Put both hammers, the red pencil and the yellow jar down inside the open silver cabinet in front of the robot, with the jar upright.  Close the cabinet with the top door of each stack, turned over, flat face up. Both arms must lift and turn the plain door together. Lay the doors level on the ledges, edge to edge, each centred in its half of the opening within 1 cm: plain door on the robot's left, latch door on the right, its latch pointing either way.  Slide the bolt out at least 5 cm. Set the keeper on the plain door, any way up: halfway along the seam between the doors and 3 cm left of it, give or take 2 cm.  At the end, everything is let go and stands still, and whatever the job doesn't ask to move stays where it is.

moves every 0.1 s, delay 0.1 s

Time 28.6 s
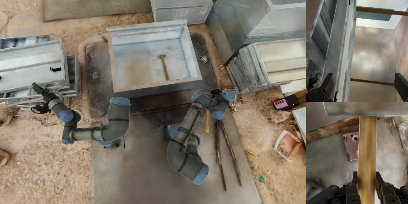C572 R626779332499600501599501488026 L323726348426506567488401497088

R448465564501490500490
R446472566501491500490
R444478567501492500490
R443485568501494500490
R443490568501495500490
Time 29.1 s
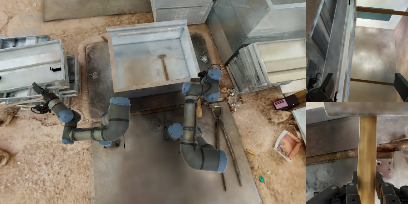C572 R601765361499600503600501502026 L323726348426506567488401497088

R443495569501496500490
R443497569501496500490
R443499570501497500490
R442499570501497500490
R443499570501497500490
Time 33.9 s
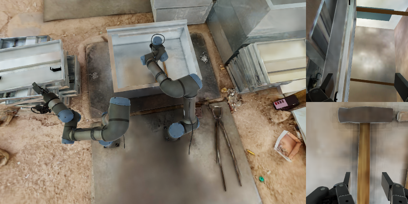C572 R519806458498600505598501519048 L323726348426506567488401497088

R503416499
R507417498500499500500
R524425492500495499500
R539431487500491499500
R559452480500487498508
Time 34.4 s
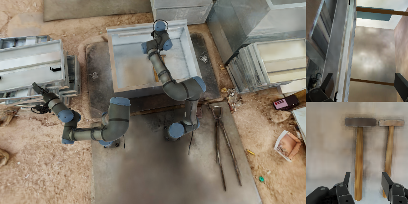C572 R526772456499600504597500524048 L323726348426506567488401497088

R568466477499486498508
R576486473499485498512
R578493473499484498505
R579500472499483498509
R579499473499483498506
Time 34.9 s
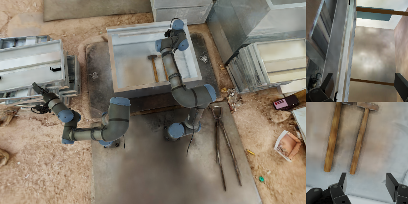C572 R559763445501600503588498547060 L323726348426506567488401497088

R578499473499484498509
R578499473499484498505
R578499473499484498509
R579499473499484498505
R579499473499484498509
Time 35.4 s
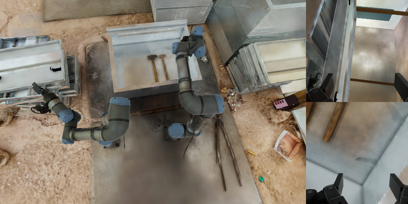C572 R594763433504600501574496567074 L323726348426506567488401497088

R578500473499484498505
R578504473499483498508
R577508473499482497500
R576517473499481497507
R575523474498481497500
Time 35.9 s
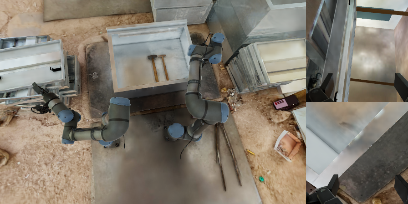C572 R626765422507600501555496583082 L323726348426506567488401497088

R572532475498481498505
R570538476498481497500
R565546477499480497500
R563550478499480497500
R559554479498480498500
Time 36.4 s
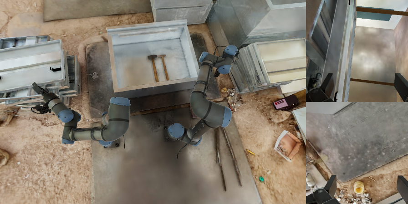C572 R657781412511599501528496596087 L323726348426506567488401497088

R558556479498480498500
R557557480498480497500
R558557480498480497500
R556555480498481497500
R555555480498481498500
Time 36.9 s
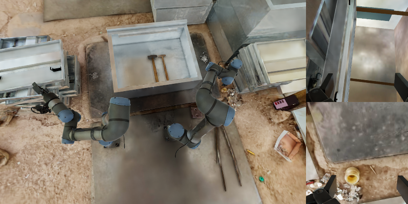C572 R686808402515599503493498600087 L323726348426506567488401497088

R543544484499485498500
R533534489499489499500
R516515495500495499500
R507507498
hold
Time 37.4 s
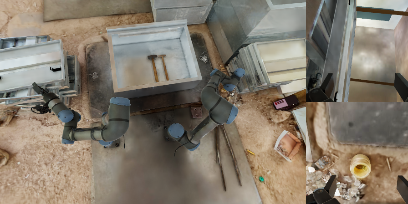C572 R699822397516599504478500598087 L323726348426506567488401497088

hold
hold
R505510499500499500487
R511521498500499500487
R514533497500499500481
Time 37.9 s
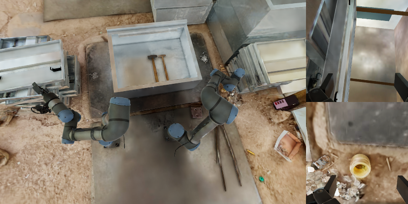C572 R701824397517599504477500597075 L323726348426506567488401497088

R512536498500500500493
R508533499500500500494
R506530499
R504523499
R503519500
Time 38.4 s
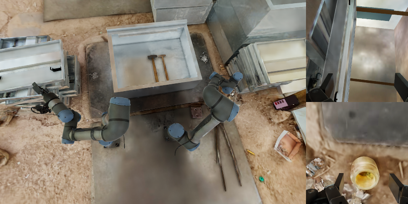C572 R704836397517598504477500597068 L323726348426506567488401497088

R501510500
R500505499
R500501499500500500460
R500501499500500500460
R501501500500500500460
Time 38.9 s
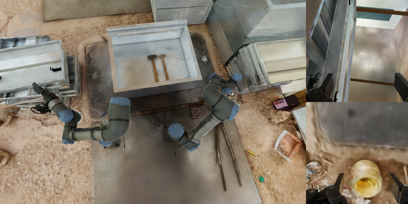C572 R705840397517598504478500597053 L323726348426506567488401497088

R500501499500500500460
R500501499500500500460
R500501499500500500460
R500501499500500500460
hold
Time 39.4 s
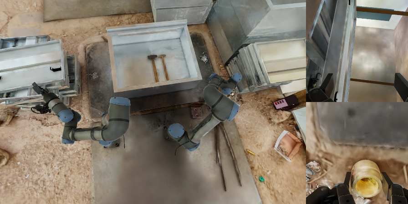C572 R705840397517598504478500597046 L323726348426506567488401497088

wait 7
R500486499
R499472499
R493446499
R487432500
R476423505
R469425509
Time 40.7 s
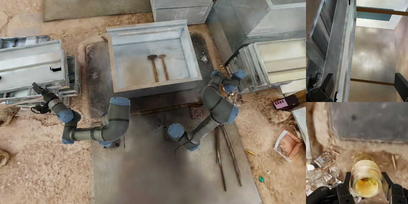C572 R701818397517599504478500597046 L323726348426506567488401497088

R455435517
R447443523
R440452529501500501490
R439454529
R438455530
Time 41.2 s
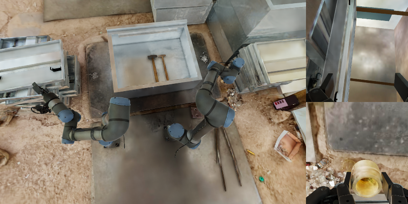C572 R680795405516599504478500597046 L323726348426506567488401497088

R437455530
R437456530502500500490
R437456531
R435460532
R433464533
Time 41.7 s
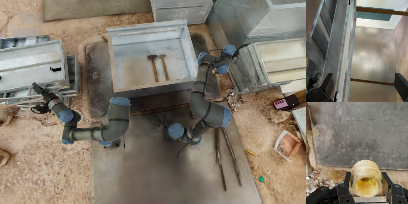C572 R652776418516599506478498597046 L323726348426506567488401497088

R431471533
R429475533501500500490
R428483534
R427488534502500501490
R427497535
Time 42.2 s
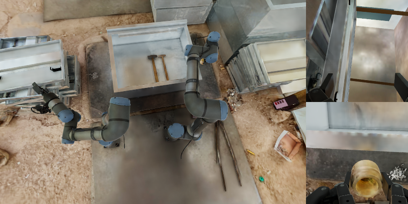C572 R620764433516599507478497597046 L323726348426506567488401497088

R426504535
R430521533
R436534531
R453556523
R466569516
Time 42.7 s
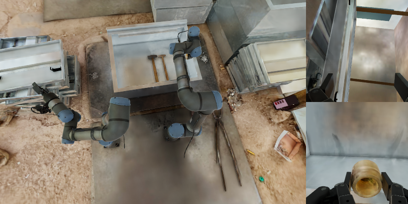C572 R587774448515599508478495597046 L323726348426506567488401497088

R485580507
R492581503
R499581500
R500580500
R500567501
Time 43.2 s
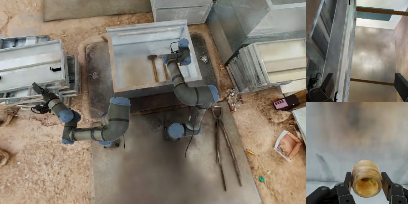C572 R583810450515599508478495597046 L323726348426506567488401497088

R500555500
R500536500
R500527500
R500518500
R500518500
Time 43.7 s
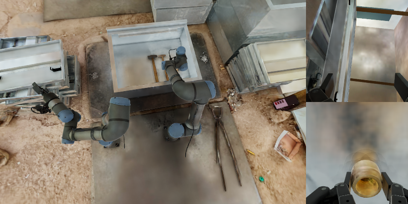C572 R583827450515599508478496597046 L323726348426506567488401497088

R500511500
R500506500
hold
hold
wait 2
R500500500501500500524
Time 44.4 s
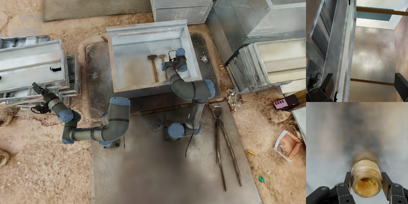C572 R583830450515599508478496597046 L323726348426506567488401497088

R500500500501500500524
R500500500501500500524
R500499500500500500518
R500499500500500500506
hold
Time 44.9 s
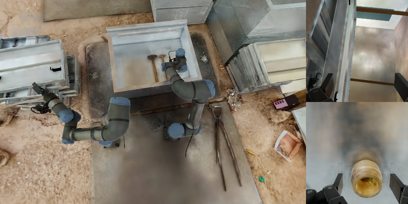C572 R583830450515598509478495597070 L323726348426506567488401497088

hold
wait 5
R499486500
R499472500
R499447501
R500434500
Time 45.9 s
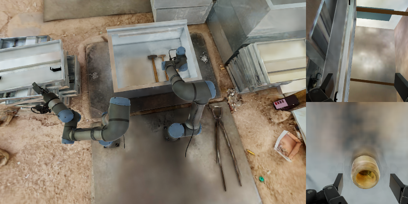C572 R583821450515599508478495597070 L323726348426506567488401497088

R500422501
R500421500
R502421499
R503421496500499500500
R514426485499494500500
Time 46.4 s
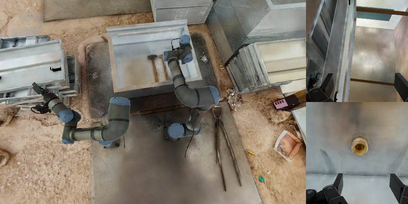C572 R583789450515598509478495597070 L323726348426506567488401497088

R522431476499490501500
R538449461499484501500
R545463453499481501500
R553483444498478500507
R553492443498477500507
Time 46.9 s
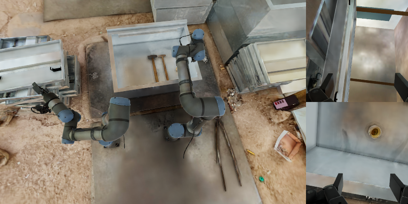C572 R597764435512599510458496591070 L323726348426506567488401497088

R554500442498477500510
R554500442498477500500
R554501442498477500506
R554502442498476501500
R554506442498476501505
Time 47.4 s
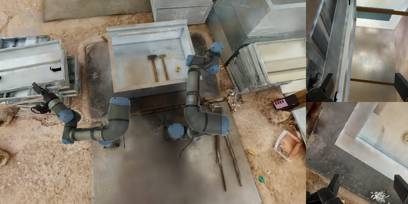C572 R622763409509599511428499570082 L323726348426506567488401497088

R554509442498475501500
R554515443498475500500
R553519444498474500500
R552526445498474500500
R550530446498473501500
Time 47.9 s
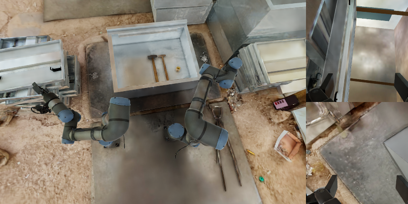C572 R646768384504599510407500537085 L323726348426506567488401497088

R549536448498473501500
R547541450498473501500
R546545451498473500500
R545546451498473500500
R548548457498475500500
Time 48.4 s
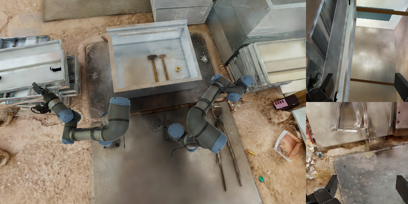C572 R668785361500600508400500495085 L323726348426506567488401497088

R551549462498478501500
R555552474498485501500
R558551483499490500500
R559551494499495500500
R558549498
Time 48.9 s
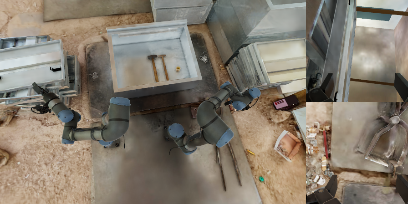C572 R695809348498600505405500468085 L323726348426506567488401497088

R546540501
R535531501
R517515500
R508507500
hold
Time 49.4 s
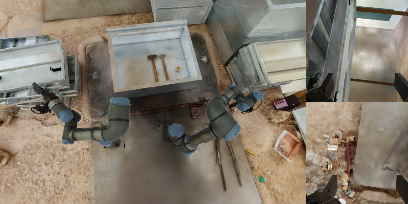C572 R709820348498600504406499467085 L323726348426506567488401497088

hold
R505509498500500500485
R511517496499500499485
R516524494498501499465
R517525493498501499478
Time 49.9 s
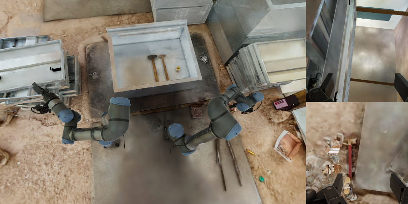C572 R712825347498600503405500467070 L323726348426506567488401497088

R517526493498500499460
R517527493498500499474
R515525495498500499467
R513524495499500500481
R507520497499500500486
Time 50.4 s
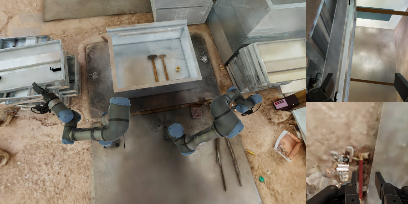C572 R719836345500600501405500468017 L323726348426506567488401497088

R504517498
R501514499
R500515500
R499511499
R499506499
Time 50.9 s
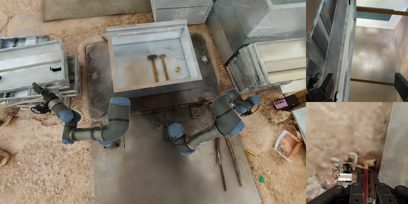C572 R720842345500600500405500468016 L323726348426506567488401497088

R499502499
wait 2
R500502500
R500503500
R500503500
R500503500
R500504500
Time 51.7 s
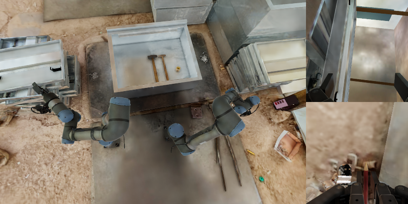C572 R720843344500600500405500468016 L323726348426506567488401497088

R500504500
R500503500
R500503500
R500503500
R500504500
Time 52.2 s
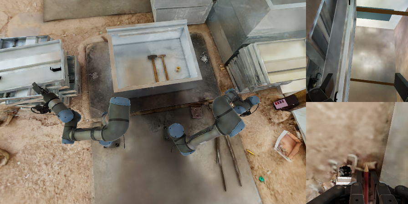C572 R720844344500600500405500468015 L323726348426506567488401497088

R499503500
R499504500
R500500500
hold
R499499500
